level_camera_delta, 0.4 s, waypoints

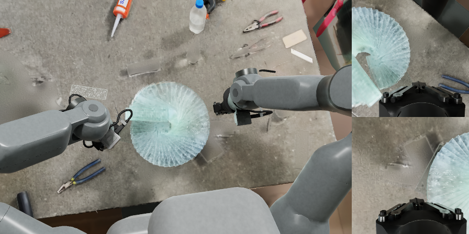R 153 1157 294, -12 99 6, -98 -11 -18, 0. L -195 1087 175, 8 100 -4, -65 2 -76, 0. Camera 1313, 0 97 23, 100 0 0

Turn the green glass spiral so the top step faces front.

R499514415488549504500 L484469603505499498500
